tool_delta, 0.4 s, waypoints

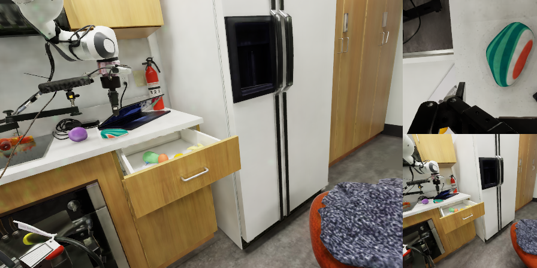R -408 137 858, -13 99 -5, -45 -1 89, 87. Camera 389, -5 32 95, 99 15 0

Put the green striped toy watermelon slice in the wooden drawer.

R514530514500501505499
